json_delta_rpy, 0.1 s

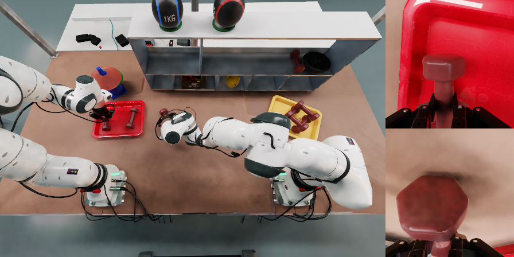R 382 208 28, 64 26 -72, -48 87 -12, 27. L 358 610 32, -15 22 -96, 26 -93 -25, 26. Camera -46 20 935, 35 1 -94, 0 -100 -1

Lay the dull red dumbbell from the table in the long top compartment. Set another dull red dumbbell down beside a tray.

{"right": {"position": {"x": -0.3, "y": 0.1, "z": 10.5}, "grip": 0.00}, "left": {"position": {"x": -0.3, "y": 0.3, "z": 10.7}, "grip": 0.00}}
